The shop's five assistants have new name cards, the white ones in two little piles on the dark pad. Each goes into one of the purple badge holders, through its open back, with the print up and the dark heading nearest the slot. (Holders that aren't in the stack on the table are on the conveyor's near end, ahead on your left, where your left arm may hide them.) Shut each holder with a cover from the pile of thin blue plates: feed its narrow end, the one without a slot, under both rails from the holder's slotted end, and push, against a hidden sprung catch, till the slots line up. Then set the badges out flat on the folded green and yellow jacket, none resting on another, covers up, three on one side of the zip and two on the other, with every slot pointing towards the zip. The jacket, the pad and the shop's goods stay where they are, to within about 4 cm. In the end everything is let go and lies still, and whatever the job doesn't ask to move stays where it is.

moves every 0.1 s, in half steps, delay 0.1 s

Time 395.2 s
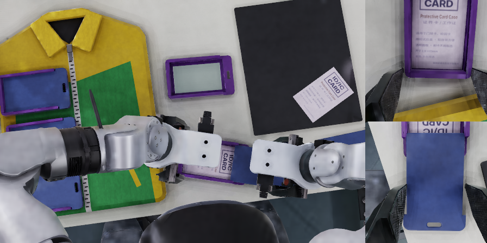C580 R532744272455589506514501599059e578663266 L500744277534594496489500401066e449676266

R482498501 L496504497
R484498502 L496504497
R482498501 L496504497
R482498501 L496504497
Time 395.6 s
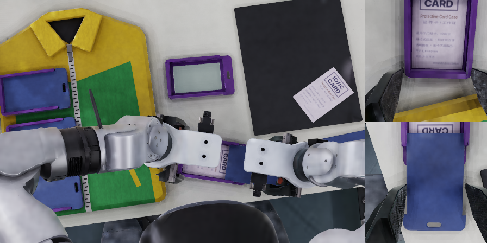C580 R530744272455589506515501599059e577664267 L500744277534594496489500401066e449676266

R482498501 L496504497
R482498501 L496504497
R482498501 L496504497
R482498501 L496504497
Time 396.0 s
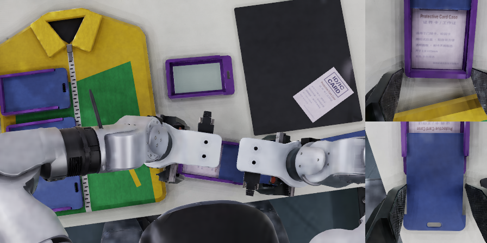C580 R527744272455589506515501599059e575665268 L500744277534594496489500401066e449676266

R479498503 L496504497
R482496501 L496504497
R488496500500498502514 L496504497
R494498501500498502510 L496504497
